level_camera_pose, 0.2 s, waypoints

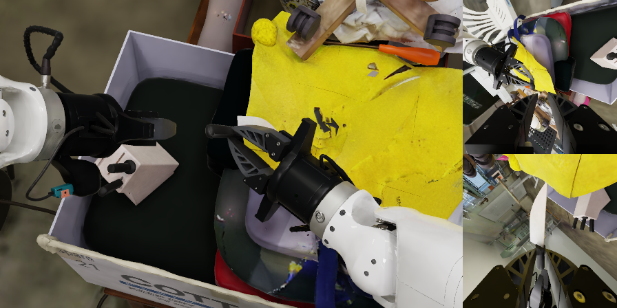R 4 748 363, -70 19 69, -37 72 -58, 14. L -84 706 355, 67 67 30, -74 58 35, 28. Camera 1258, 0 91 41, 100 0 0
R501687341430519569463572442014 L479677339567567530426558535028

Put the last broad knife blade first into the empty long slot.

R501686341430519569463573442000 L486676336573561530432569524029
